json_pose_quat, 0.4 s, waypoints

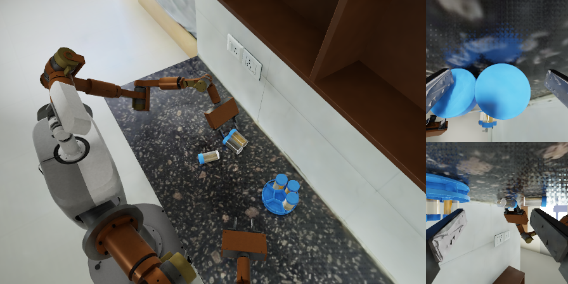R 362 -308 82, 56 73 -40, -80 61 -1, 58. L 575 105 25, 10 -60 -79, 99 16 -1, 84. Camera 73 -543 1185, 29 46 -84, 85 -52 0
{"right": {"position": [0.362, -0.308, 0.082], "rotation": [0.493, -0.373, 0.748, 0.241], "gripper": 0.058}, "left": {"position": [0.575, 0.105, 0.025], "rotation": [0.245, 0.611, 0.722, -0.211], "gripper": 0.084}}

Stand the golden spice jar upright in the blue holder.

{"right": {"gripper": 0.057}, "left": {"position": [0.579, 0.092, 0.025], "rotation": [0.250, 0.612, 0.720, -0.211]}}
